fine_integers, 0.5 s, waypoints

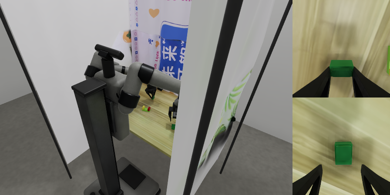R 338 -220 65, -17 -9 -98, -48 88 0, 56. L 471 87 71, 7 -17 -98, -97 -25 -3, 30. Camera -524 -661 912, 64 52 -56, 63 -77 0
33800,-22041,6507,7259,-28666,650,5566,47126,8669,7121,24014,-18741,2466,3043

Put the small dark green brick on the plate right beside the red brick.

33781,-22038,6504,7262,-28650,648,5522,36086,7756,8501,26005,-16275,3047,2560
